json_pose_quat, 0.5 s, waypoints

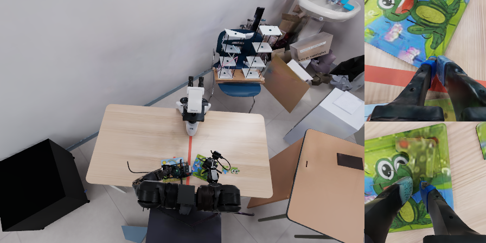R 246 -139 25, 18 -9 -98, -50 -86 -1, 12. L 194 -23 15, 9 -79 -61, -99 -12 0, 0. Camera -101 25 1319, 46 3 -89, 7 -100 1
{"right": {"position": [0.246, -0.139, 0.025], "rotation": [0.020, 0.960, -0.260, 0.102], "gripper": 0.012}, "left": {"position": [0.194, -0.023, 0.015], "rotation": [0.295, 0.671, -0.595, 0.330], "gripper": 0.000}}

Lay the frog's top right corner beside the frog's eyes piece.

{"right": {"position": [0.223, -0.281, 0.036], "rotation": [0.012, 0.988, -0.114, 0.105], "gripper": 0.006}, "left": {"position": [0.192, -0.022, 0.014], "rotation": [0.294, 0.672, -0.598, 0.323]}}
